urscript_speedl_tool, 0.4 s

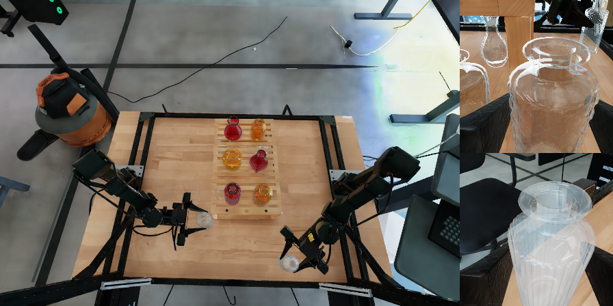R 206 833 -44, -66 36 -66, -71 0 70, 54. L -99 832 101, 98 21 -5, -5 0 -100, 56. Camera 927, 0 91 42, 100 0 0

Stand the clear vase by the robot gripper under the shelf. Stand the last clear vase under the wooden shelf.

speedl(in_tool([0.014, 0.007, -0.022, -0.13, -0.01, 0.04]), a=5) # right
rq_move(130) # right
speedl(in_tool([0.011, 0.000, -0.006, -0.08, -0.02, 0.02]), a=5) # left
rq_move(122) # left
